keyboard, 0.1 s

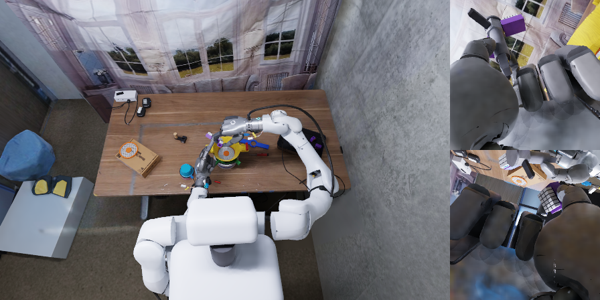R -29 983 539, -40 91 -5, 86 36 -37, 18, tips -47 -153 229, -47 -180 231, -17 -148 130, 6 -146 128, 25 -145 122. L -86 1076 570, 62 -52 58, 0 74 67, 17, tips -75 152 217, -76 177 217, -37 148 124, -17 150 123, 3 155 118. Camera 1335, -1 89 46, 100 1 0

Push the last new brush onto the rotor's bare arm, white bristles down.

R> a6 w1 x18 L> x17
